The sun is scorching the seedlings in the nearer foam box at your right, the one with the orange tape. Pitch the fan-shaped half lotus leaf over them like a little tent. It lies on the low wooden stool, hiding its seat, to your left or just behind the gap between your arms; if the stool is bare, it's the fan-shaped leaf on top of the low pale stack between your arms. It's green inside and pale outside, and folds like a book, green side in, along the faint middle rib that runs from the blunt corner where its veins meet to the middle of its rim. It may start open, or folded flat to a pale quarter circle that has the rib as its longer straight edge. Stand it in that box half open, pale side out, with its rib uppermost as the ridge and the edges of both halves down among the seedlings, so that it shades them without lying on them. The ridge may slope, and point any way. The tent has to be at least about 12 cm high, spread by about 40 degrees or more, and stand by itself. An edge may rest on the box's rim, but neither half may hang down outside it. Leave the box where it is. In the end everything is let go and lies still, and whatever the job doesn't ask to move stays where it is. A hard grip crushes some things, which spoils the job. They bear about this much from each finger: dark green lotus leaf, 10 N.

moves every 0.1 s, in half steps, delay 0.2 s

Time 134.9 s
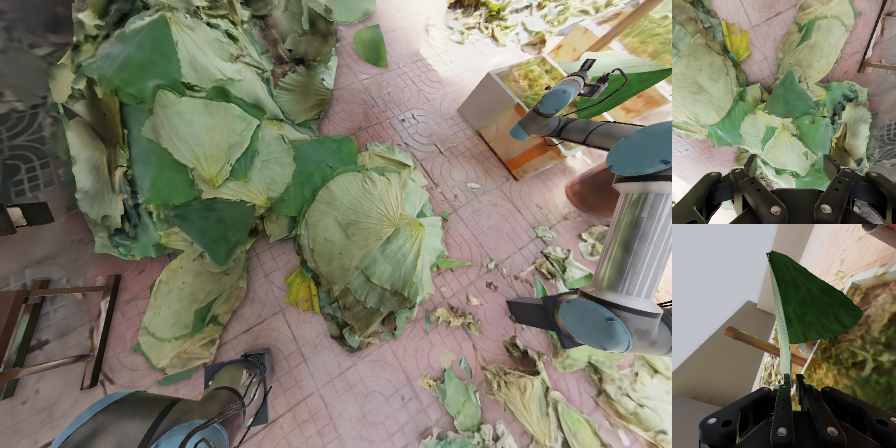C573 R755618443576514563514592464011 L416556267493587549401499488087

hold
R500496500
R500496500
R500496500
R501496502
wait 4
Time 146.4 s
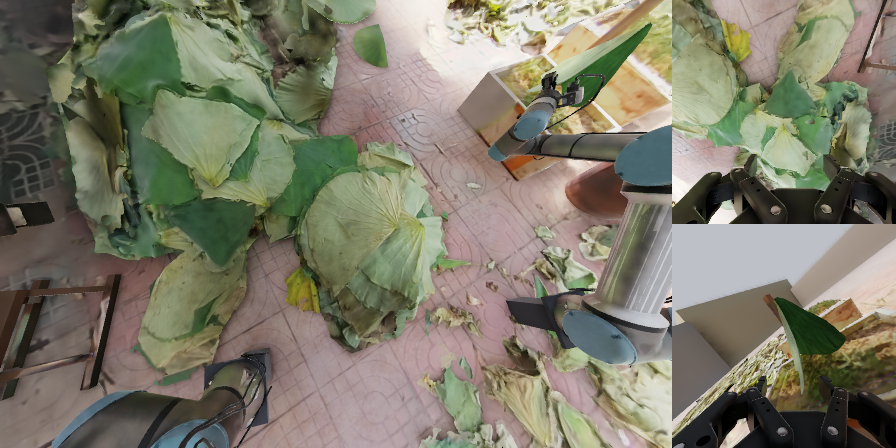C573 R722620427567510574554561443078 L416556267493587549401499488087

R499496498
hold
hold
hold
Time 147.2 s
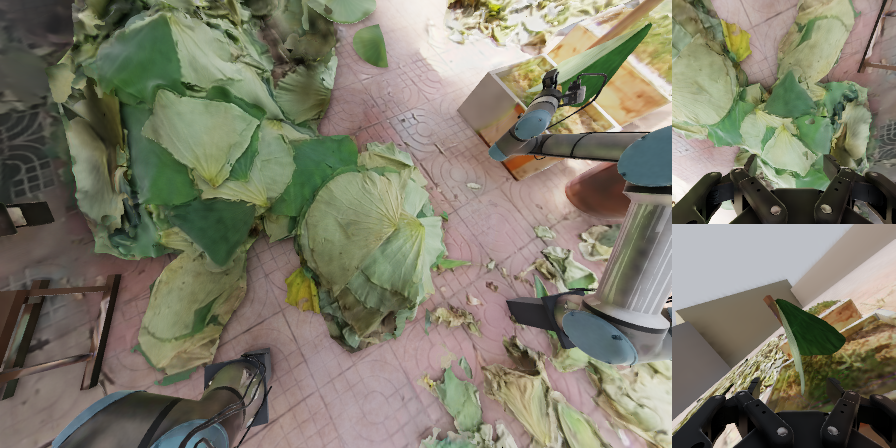C573 R722619426567510574554561443088 L416556267493587549401499488087

hold
hold
hold
hold
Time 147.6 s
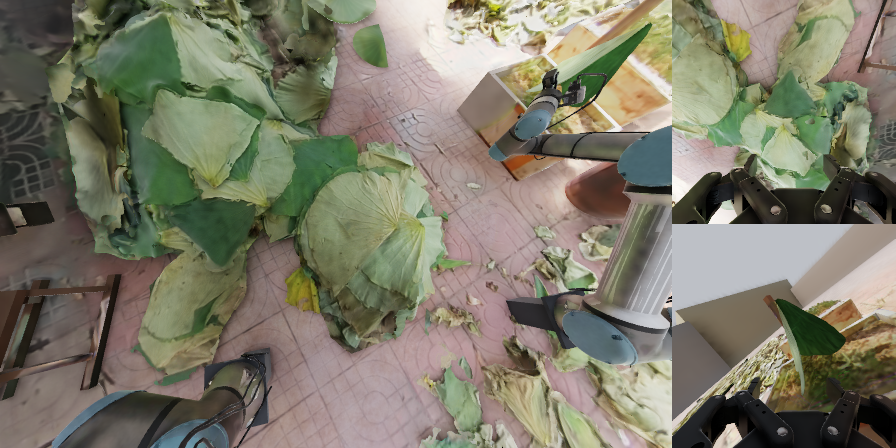C573 R722619426567510574554561443088 L416556267493587549401499488087

hold
hold
hold
hold
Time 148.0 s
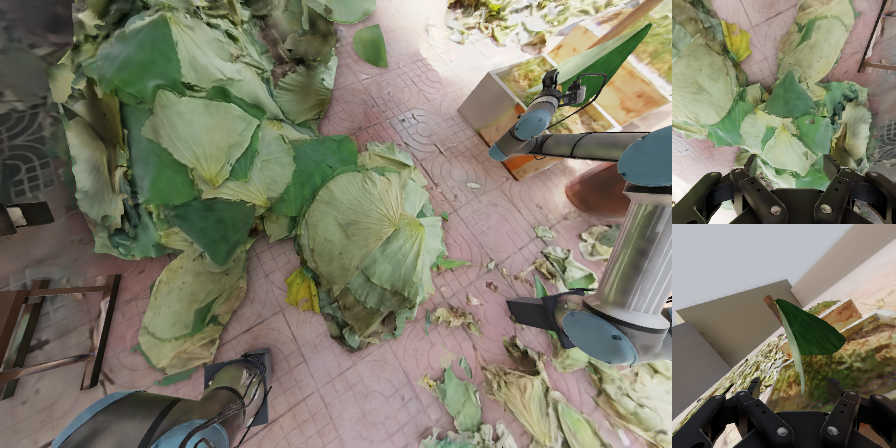C573 R722619426567510574554561443088 L416556267493587549401499488087

done
